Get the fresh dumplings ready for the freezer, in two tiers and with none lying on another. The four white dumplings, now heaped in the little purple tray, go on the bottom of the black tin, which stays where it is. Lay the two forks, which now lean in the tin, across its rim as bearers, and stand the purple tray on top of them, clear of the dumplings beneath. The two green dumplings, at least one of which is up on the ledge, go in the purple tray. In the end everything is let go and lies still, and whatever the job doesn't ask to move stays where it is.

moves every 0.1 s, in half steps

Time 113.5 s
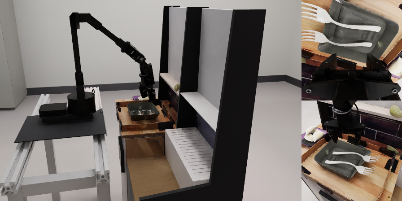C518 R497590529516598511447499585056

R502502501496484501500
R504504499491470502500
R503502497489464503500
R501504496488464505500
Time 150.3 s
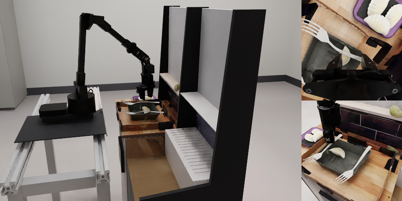C518 R494594545503600508571492570036

R505492528504462495500
R503494528504460495500
R505494528505460495500
R505494528505462495500
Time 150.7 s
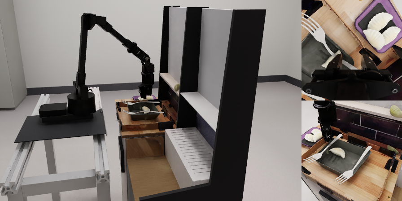C518 R494594550502599512549488586036

R505492528505462495500
R505494528505462495500
R505494528505462495500
R503494528505460497500
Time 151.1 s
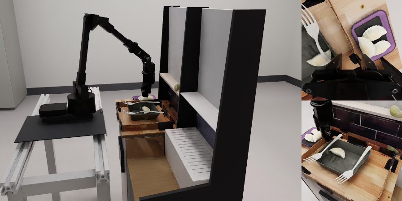C518 R494594555501599516527484595036

R501496527505460497500
R501496525505464497500
R502496521502470499500
R504494518503474497500
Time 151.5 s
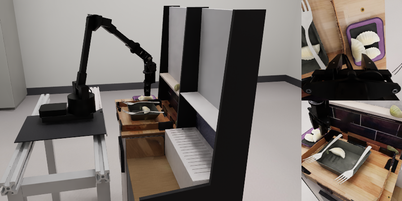C518 R495594560499598520501480598036

R500496515504478499500
R500496516504480501500
R502496515502478499500
R500494515502478499500
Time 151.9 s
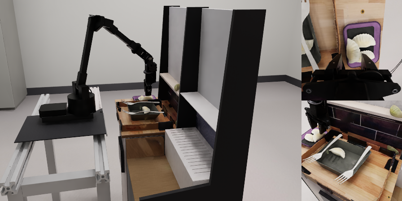C518 R495595563497598522486478597036

R500494508502488501500
R499494502
R500494500
R500494500
R500494500
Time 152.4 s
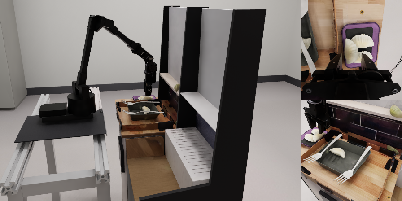C518 R495595564497597522484477596036

R500492500
R500494500
R502496501
R502496501
